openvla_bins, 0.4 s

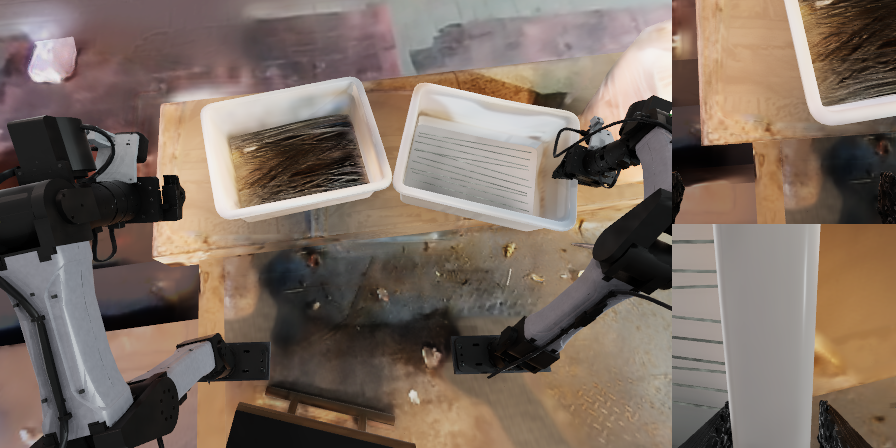R 546 -115 841, -9 15 98, 95 29 5, 39. L -304 -46 582, -1 -16 99, 100 -4 1, 94. Camera 856, -1 -33 -94

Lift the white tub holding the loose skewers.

128 127 124 129 127 128 0 128 128 128 128 128 128 255
